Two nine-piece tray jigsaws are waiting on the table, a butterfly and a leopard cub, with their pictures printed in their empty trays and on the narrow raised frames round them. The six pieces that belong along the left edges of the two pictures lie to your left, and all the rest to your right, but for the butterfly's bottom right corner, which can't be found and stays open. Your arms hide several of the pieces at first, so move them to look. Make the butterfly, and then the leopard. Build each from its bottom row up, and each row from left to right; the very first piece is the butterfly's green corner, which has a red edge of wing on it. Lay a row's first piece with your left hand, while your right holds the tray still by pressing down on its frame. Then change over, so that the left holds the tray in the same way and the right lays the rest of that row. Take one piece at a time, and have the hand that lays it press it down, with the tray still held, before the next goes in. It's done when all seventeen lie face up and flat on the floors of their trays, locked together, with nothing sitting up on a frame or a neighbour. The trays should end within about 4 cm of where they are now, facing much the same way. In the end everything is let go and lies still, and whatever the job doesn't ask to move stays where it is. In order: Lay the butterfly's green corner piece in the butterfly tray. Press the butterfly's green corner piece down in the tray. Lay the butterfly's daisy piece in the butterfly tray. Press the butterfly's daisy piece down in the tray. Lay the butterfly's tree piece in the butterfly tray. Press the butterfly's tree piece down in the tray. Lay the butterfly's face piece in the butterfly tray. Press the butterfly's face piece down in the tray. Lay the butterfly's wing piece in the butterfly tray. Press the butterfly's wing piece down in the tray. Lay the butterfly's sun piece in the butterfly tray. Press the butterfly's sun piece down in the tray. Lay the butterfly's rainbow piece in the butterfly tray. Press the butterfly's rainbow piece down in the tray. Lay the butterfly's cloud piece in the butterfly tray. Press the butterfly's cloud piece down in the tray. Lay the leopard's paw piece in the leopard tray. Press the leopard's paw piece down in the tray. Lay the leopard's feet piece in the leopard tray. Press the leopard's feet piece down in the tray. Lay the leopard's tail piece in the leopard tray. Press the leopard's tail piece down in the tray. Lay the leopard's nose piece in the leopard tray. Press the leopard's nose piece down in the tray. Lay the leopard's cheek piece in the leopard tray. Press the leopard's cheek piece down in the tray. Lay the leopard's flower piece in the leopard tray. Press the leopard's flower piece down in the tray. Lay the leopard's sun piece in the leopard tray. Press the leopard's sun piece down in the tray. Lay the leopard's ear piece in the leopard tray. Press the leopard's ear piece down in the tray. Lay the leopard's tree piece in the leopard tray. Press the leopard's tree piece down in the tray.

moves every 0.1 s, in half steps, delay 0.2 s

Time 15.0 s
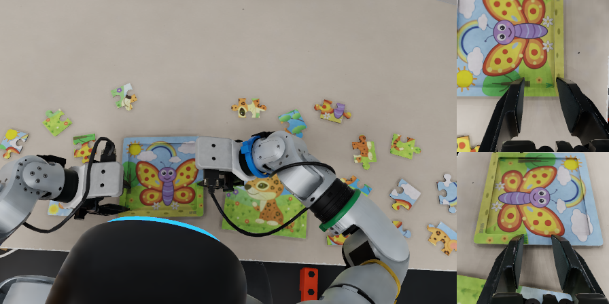C572 R487670293426567497496500600031e550635259 L459666282558582501504499400035e409624243

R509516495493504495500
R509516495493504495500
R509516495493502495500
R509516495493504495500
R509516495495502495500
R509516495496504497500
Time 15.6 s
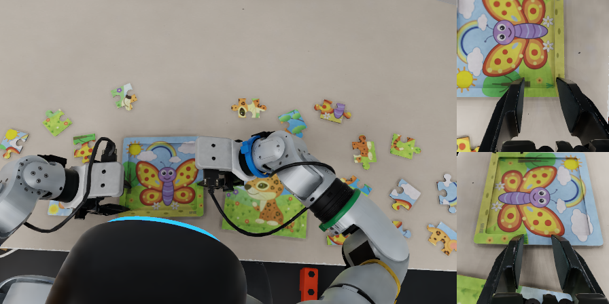C572 R487670293426567497496500600031e550635259 L459666282558582501503499400035e410624244

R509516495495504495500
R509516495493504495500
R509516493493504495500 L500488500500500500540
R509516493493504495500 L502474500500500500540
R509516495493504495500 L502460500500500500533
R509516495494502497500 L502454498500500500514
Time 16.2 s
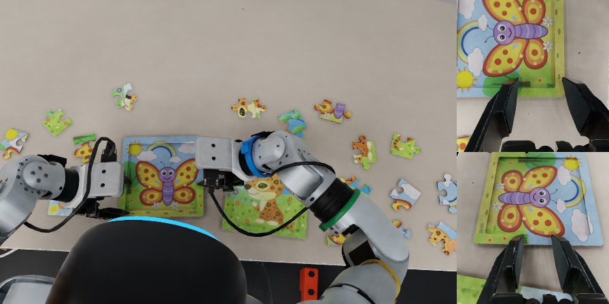C572 R487670293426567497496500600031e550635259 L459666282557582501503499400057e409624244

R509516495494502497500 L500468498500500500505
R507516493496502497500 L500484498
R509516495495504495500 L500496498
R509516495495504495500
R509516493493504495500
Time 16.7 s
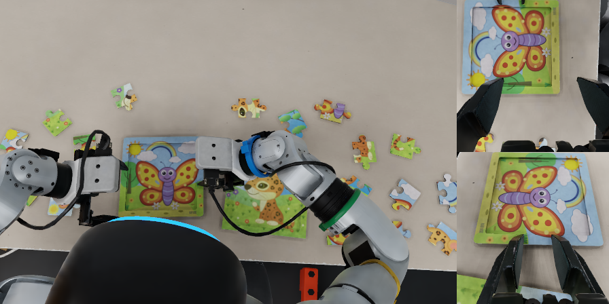C572 R487670293426567496495500600031e550635259 L459660282557582502503500400081e409621244

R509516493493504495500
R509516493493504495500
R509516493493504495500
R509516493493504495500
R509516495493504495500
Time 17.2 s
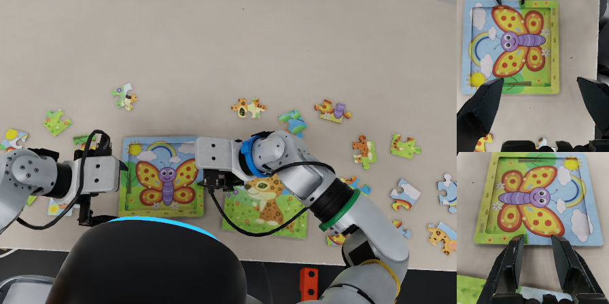C572 R487670293426567497496500600031e550635259 L459659282557582502503500400081e409621245

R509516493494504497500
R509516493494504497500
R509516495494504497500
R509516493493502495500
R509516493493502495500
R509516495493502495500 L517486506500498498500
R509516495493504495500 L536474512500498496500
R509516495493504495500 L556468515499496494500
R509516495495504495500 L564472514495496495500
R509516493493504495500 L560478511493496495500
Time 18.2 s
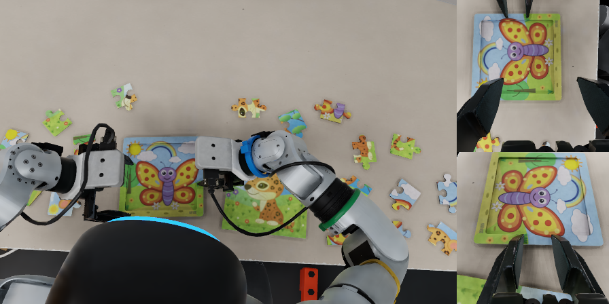C572 R487670293426567497496500600031e550635260 L464655284559581503503502400081e410622249

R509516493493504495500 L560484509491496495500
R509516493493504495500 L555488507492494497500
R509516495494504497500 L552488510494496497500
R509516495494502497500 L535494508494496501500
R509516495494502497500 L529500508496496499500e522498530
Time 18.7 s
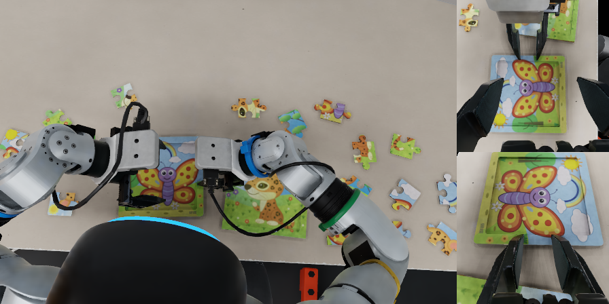C572 R487670293426567497496500600031e550635260 L478648288564577504505501400081e417625264

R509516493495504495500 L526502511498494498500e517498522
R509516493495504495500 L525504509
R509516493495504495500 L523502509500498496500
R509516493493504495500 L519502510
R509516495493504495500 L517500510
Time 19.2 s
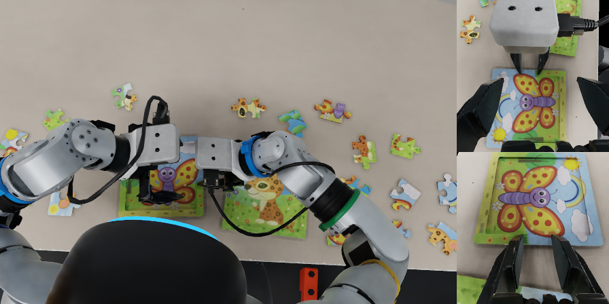C572 R487670293426567497496500600031e550635259 L484648289564577503506499400081e422625270

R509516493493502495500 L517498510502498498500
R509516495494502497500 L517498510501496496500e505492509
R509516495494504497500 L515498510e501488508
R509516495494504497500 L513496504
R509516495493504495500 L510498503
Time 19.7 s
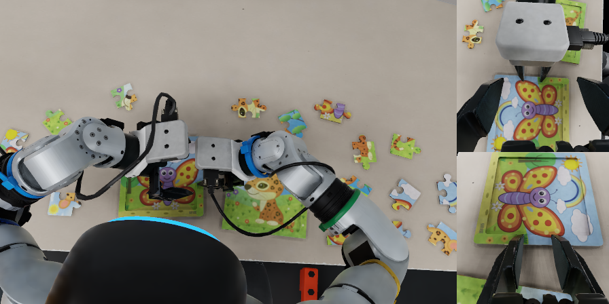C572 R487670293426567497496500600031e550635259 L487648291565576505508499400081e424626272

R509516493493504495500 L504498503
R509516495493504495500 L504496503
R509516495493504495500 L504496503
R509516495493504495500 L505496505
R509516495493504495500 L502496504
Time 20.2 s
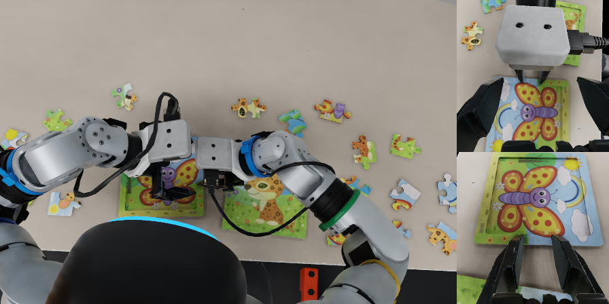C572 R487670293426567497496500600031e550635259 L488649291566575504508498400081e424625273

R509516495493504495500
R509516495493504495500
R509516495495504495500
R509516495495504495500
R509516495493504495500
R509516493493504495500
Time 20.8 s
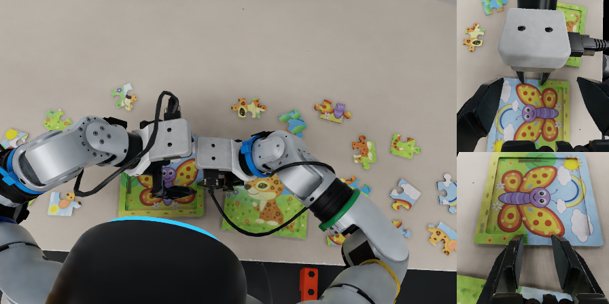C572 R487670293426567497496500600031e550635259 L488648291566575505509499400081e424625273

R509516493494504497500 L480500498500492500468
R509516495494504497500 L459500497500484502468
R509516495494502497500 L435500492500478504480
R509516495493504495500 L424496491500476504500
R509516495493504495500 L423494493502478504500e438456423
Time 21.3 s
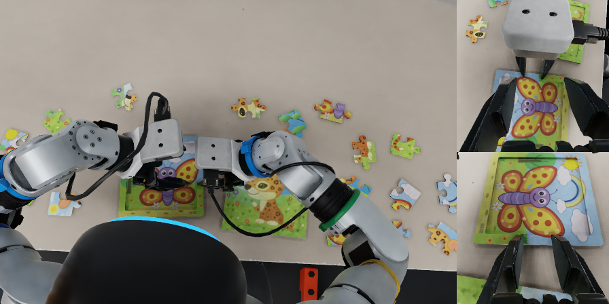C572 R487670293426567497496500600031e550635259 L484649291565575508515498401051e421625269

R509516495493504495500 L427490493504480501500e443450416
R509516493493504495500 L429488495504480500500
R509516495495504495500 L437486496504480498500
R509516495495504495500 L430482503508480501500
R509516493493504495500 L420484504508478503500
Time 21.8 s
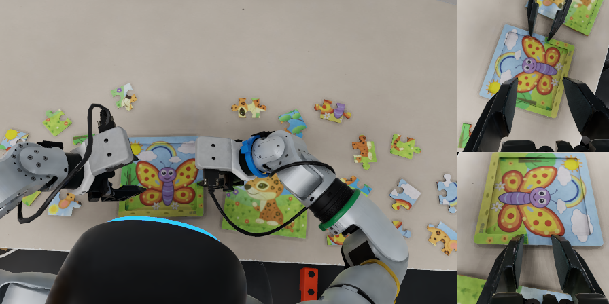C572 R487670293426567497496500600031e550635259 L466650288560578518534495406049e410619252

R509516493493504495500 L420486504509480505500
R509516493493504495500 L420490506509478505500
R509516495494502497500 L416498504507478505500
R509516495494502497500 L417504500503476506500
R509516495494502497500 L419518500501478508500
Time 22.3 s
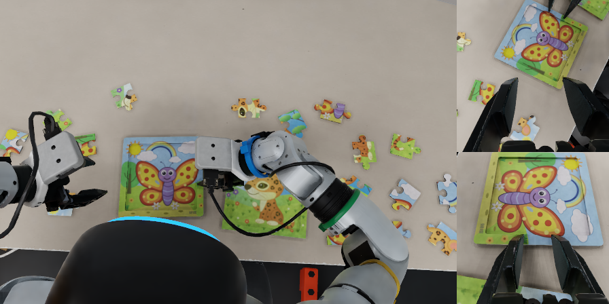C572 R487670293426567497496500600031e550635259 L450649287556578528549497413049e408618236

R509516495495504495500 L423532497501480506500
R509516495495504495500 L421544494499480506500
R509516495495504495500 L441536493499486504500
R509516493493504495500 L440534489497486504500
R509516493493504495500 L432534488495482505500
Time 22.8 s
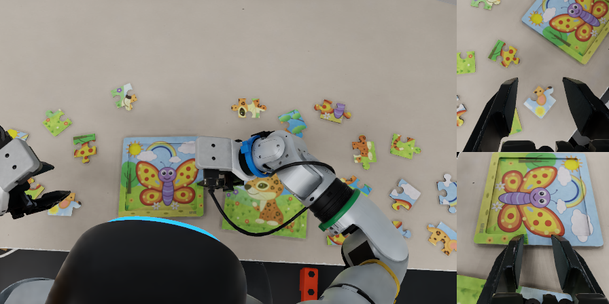C572 R487670293426567496495500600031e550635259 L433654287549578539563500422049e410620226

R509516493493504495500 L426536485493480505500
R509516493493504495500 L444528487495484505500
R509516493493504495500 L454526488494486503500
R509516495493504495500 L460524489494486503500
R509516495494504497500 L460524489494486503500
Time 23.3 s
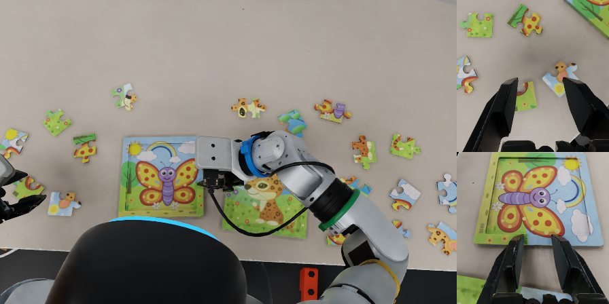C572 R487670293426567497496500600031e550635259 L421660286542579544572500431049e411621223

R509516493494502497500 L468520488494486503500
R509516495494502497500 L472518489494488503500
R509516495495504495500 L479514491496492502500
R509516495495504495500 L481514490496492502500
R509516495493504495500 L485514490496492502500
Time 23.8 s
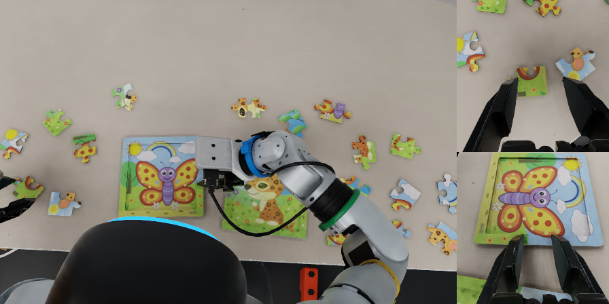C572 R487670293426567496495500600031e550635259 L415664285538580546578499438049e412622222

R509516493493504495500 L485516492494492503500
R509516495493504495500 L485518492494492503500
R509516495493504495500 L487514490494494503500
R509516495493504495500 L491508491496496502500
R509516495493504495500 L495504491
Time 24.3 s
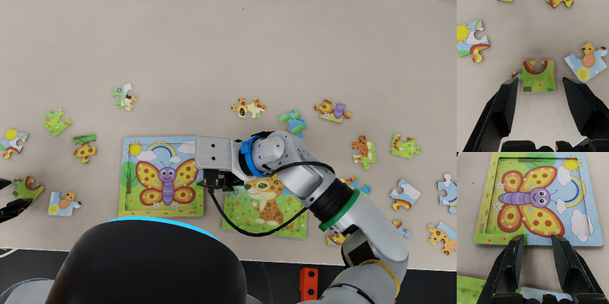C572 R487670293426567497496500600031e550635259 L412666285535581548581499442049e412623222

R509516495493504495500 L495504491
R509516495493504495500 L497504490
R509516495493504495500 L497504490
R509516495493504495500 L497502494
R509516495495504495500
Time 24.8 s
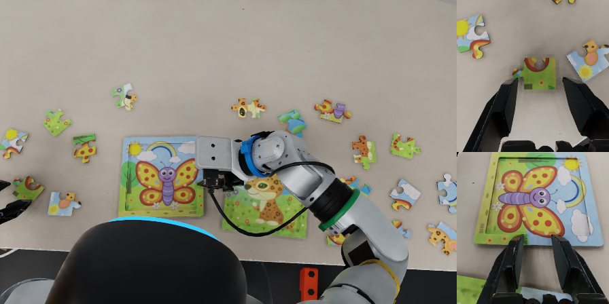C572 R487670293426567497496500600031e550635259 L412667285534581548582499443049e412623222

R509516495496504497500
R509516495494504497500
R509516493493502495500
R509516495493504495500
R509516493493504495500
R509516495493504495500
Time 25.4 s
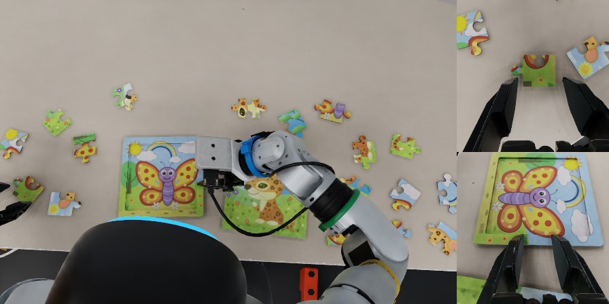C572 R487670293426567497496500600031e550635259 L411667284534582547582499443049e412623221

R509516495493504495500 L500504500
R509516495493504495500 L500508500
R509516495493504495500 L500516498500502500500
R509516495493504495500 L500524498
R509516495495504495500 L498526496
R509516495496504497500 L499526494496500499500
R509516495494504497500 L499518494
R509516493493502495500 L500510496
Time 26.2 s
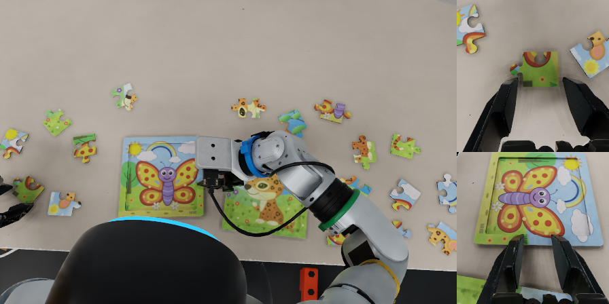C572 R487670293426567497496500600031e550635259 L411670284534582547582499442049e412624222

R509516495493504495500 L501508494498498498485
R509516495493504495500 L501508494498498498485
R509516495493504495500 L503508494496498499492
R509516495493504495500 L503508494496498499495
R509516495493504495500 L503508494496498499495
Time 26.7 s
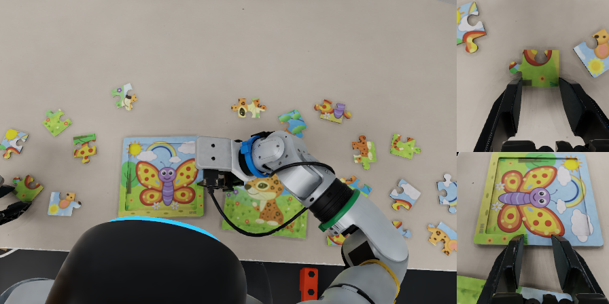C572 R487670293426567497496500600031e550635259 L411671285533582547581501442039e412624222

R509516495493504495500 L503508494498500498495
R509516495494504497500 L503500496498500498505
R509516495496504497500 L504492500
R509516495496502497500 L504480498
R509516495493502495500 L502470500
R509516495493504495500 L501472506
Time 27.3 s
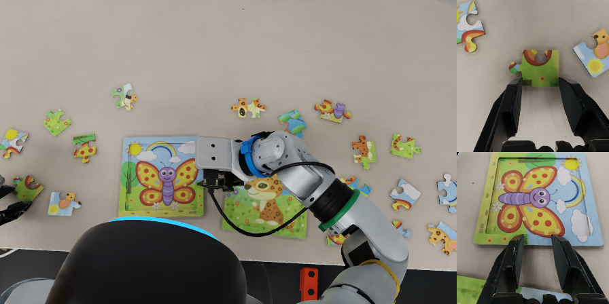C572 R487670293426567497496500600031e550635259 L411670284533583546582500442039e412624222

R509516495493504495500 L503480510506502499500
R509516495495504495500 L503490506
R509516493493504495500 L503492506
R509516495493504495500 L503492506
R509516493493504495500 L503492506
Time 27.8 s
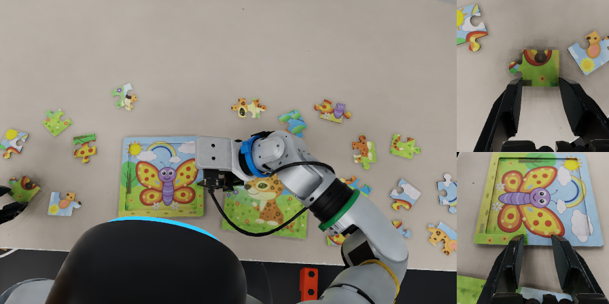C572 R487670293426567497496500600031e550635259 L411668283533583545582499443039e412623221

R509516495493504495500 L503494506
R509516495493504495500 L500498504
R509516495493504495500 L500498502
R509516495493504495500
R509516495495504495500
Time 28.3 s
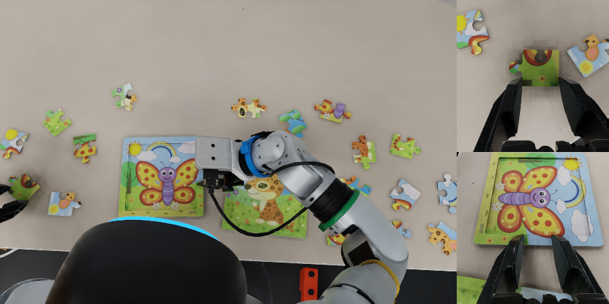C572 R487670293426567497496500600031e550635259 L411667284533582546581499442039e412623221

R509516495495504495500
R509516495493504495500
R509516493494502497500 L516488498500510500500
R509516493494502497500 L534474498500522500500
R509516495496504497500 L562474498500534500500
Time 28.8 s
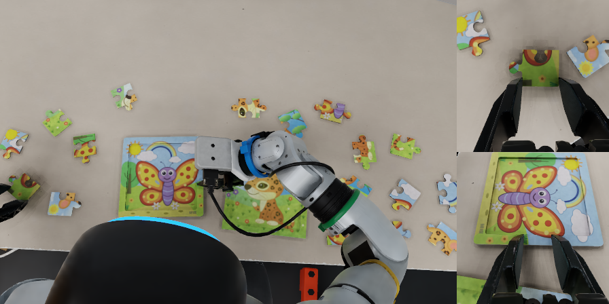C572 R487670293426567497496500600031e550635259 L411666284534582546581500442039e412622222

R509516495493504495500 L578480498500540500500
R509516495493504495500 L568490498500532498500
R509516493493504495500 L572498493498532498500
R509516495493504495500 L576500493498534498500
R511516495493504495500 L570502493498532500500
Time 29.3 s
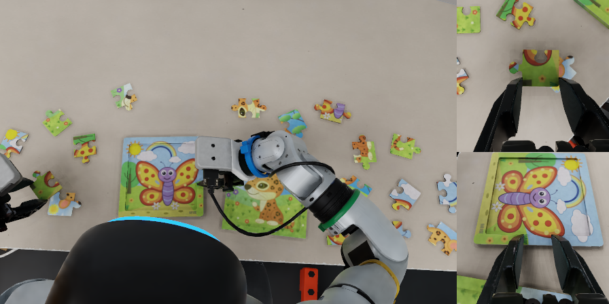C572 R487670293426567497496500600031e550635259 L423662284543582538566500425039e411620223

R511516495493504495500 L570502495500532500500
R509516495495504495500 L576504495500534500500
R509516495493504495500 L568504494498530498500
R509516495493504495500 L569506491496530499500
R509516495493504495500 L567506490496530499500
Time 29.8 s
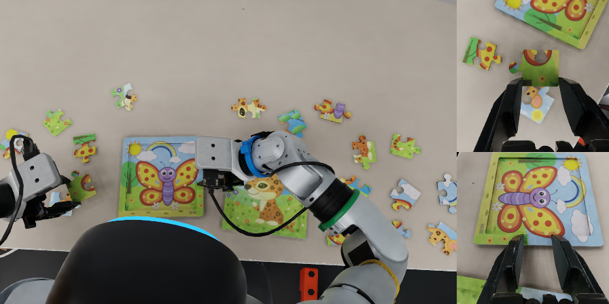C572 R487670293426567497496500600031e550635259 L439661284551582527545501411039e409619228

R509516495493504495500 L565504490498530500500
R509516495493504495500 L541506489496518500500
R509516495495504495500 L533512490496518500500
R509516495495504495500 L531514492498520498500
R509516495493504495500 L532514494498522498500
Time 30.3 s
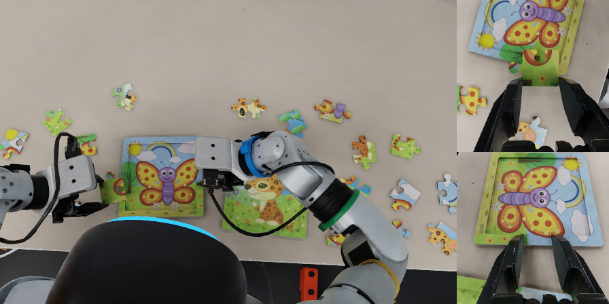C572 R487670293426567497496500600031e550635259 L451662283555582516527500404039e408619235

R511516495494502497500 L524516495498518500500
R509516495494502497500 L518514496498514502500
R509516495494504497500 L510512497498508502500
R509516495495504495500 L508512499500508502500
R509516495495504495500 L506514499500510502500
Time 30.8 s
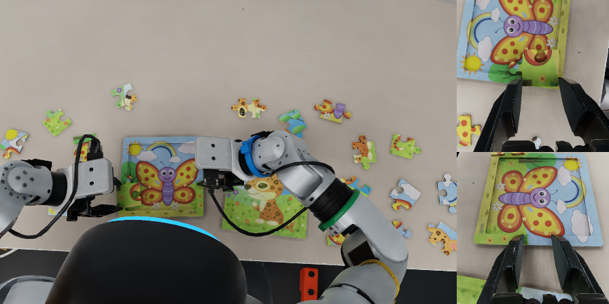C572 R487670293426567496495500600031e550635259 L457663282558581508515499401039e408620241

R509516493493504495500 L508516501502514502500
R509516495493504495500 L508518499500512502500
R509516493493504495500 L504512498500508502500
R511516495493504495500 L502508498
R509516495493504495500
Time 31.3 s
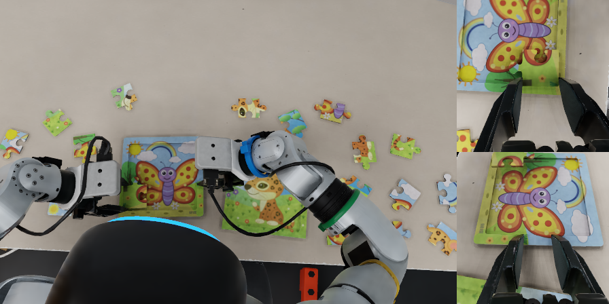C572 R487670293426567497496500600031e550635259 L459666282558581504508499400039e408621243

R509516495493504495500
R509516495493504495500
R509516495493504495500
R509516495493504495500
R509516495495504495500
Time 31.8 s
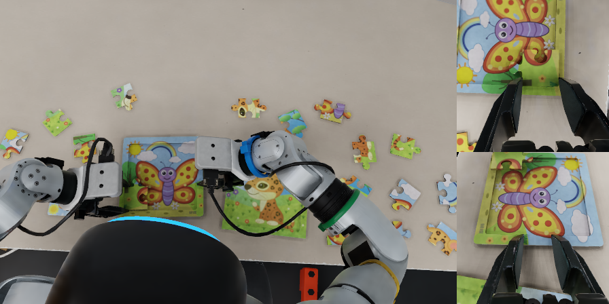C572 R487670293426567497496500600031e550635259 L459666282558582503507499400039e409621243

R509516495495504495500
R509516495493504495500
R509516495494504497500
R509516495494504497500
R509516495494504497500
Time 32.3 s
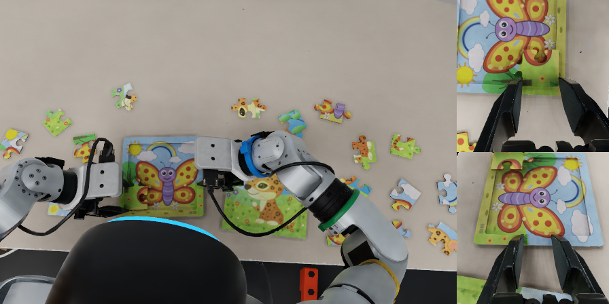C572 R487670293426567497496500600031e550635259 L459666282557582503507499400039e409621243

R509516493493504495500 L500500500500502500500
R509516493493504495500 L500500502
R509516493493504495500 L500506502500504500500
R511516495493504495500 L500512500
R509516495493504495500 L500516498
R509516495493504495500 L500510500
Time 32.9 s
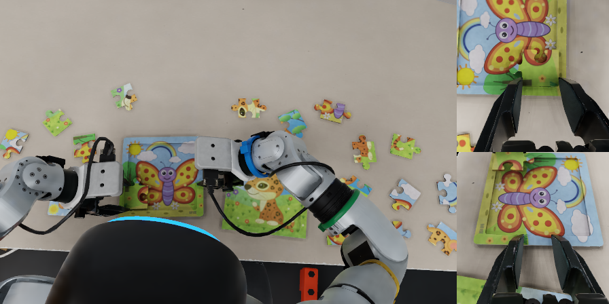C572 R487670293426567497496500600031e550635259 L459667282557582503505500400039e409621244

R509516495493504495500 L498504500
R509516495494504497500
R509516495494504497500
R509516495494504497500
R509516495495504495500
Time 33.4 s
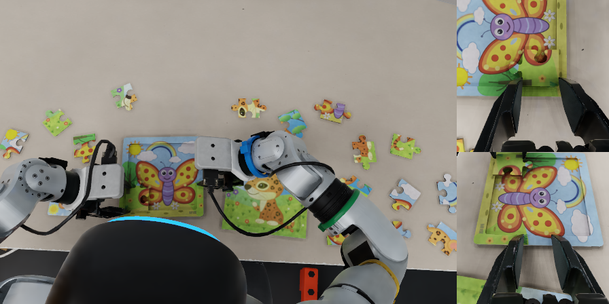C572 R487670293426567497496500600031e550635259 L459669282558582502504499400039e409622244

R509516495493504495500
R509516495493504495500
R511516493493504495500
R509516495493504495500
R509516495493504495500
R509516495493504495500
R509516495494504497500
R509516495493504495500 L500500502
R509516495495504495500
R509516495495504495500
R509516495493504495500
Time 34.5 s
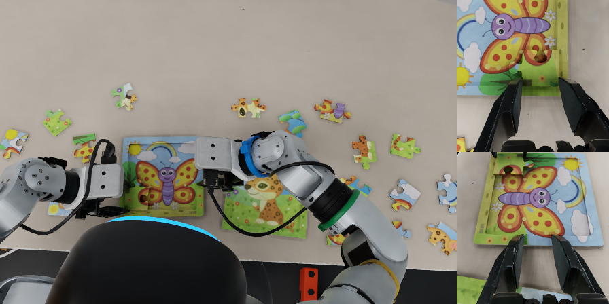C572 R487670293426567497496500600031e550635259 L459668282558582502505500400039e409622244

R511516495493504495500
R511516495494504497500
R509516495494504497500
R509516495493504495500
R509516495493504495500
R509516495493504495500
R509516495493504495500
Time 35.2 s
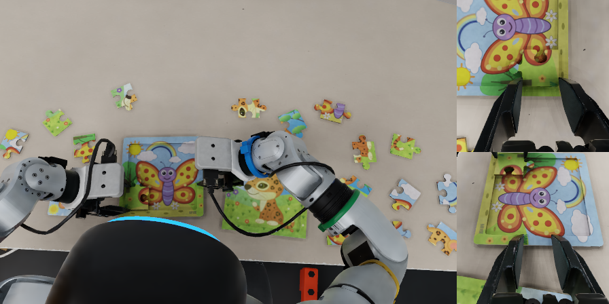C572 R487670293426567497496500600031e550635259 L459668282558582502504500400039e409622244

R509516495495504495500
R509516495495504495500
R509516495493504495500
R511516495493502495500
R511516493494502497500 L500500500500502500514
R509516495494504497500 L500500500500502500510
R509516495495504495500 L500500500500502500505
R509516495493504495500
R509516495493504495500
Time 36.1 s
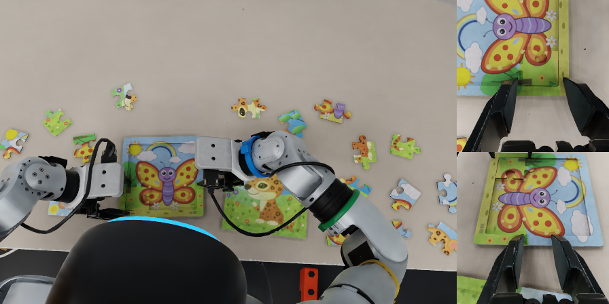C572 R487670293426567497496500600031e550635259 L459669282557582502504500400049e409622244

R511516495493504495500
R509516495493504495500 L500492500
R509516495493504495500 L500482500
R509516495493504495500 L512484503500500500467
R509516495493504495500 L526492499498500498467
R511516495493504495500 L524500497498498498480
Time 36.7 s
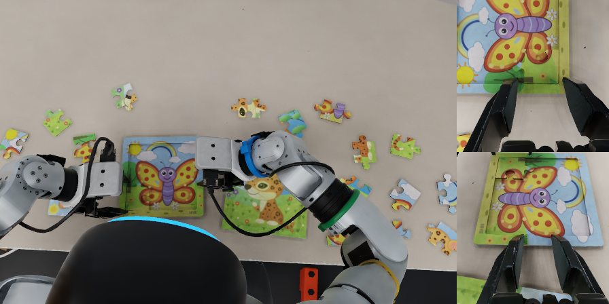C572 R487670293426567497496500600031e550635259 L458667283556582502503500400042e409621245

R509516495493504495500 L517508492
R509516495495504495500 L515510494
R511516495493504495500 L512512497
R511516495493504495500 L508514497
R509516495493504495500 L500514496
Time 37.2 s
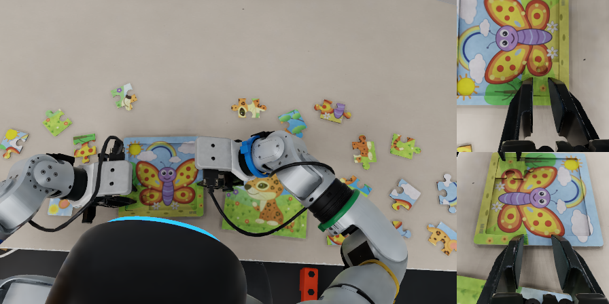C572 R487670293426567497496500600031e550635259 L462667283557582502504500400016e410622247

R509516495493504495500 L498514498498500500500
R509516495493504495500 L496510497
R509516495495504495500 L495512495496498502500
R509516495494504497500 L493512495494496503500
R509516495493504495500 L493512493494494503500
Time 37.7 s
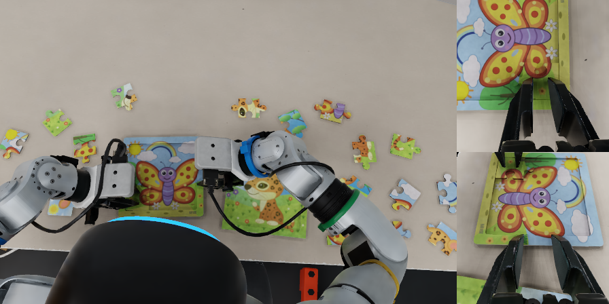C572 R487670293426567497496500600031e550635259 L462669282557582501502500400016e410623247

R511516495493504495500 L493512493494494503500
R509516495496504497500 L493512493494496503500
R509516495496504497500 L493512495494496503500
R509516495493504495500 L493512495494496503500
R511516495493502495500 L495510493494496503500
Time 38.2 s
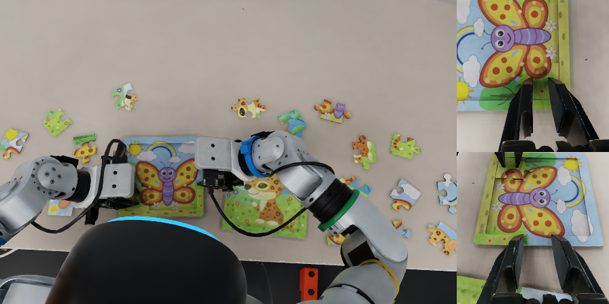C572 R487670293426567497496500600031e550635259 L462669282557582501502500400016e410623247

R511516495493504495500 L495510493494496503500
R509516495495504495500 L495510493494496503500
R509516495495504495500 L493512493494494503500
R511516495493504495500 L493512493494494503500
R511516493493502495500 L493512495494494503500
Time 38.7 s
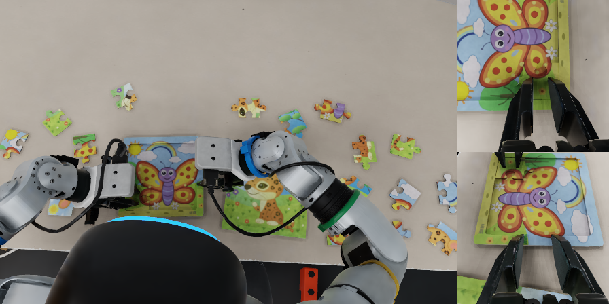C572 R487670293426567497496500600031e550635259 L462669282557582501502500400016e410623247

R511516495493504495500 L493510495494494503500
R509516495493504495500 L493512493494494503500
R509516495493504495500 L493512493494494503500
R511516495493504495500 L496500499498496500500
R511516495493504495500 L496490502500498498500
R509516495493504495500 L493478507499498490500
R509516495493504495500 L493466511500500480500
R504506498496502499500 L482474536502502469514
R496494500498500500500 L471488558502504466514
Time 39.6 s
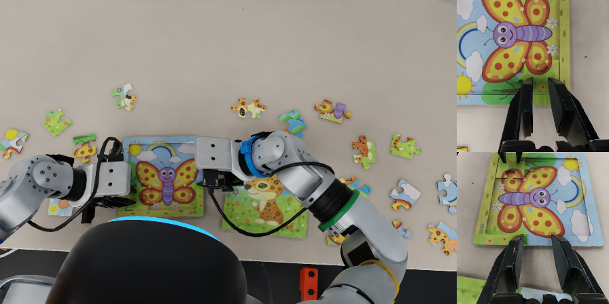C572 R487670293426567497496500600031e550635259 L461668283559581501503499400016e410623246

R490486501500500502500 L464502567502502466508
R492474501500506502500 L474506537500502480500
R496464500502510502500 L485506512499500492500
R507452507502524502500
R518452514502536498500
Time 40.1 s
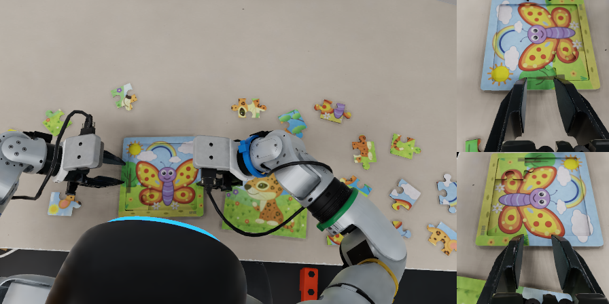C572 R487669292427568497498502600031e550635260 L456666293574567501502499400029e412627248

R535464520500542498519
R545480523500544498519
R556490527500546498512
R554490528501546496500
R556490529500546496500
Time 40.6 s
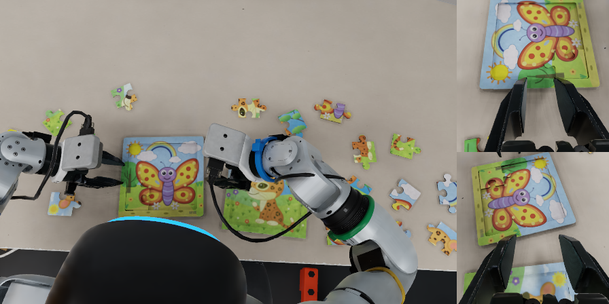C572 R493663296431570517525502597048e553635257 L456666293574567501501499400029e412627248

R556492529500546496500
R556494529500546498500
R556494529500544498500
R558494529498544496500
R558494529498546496500
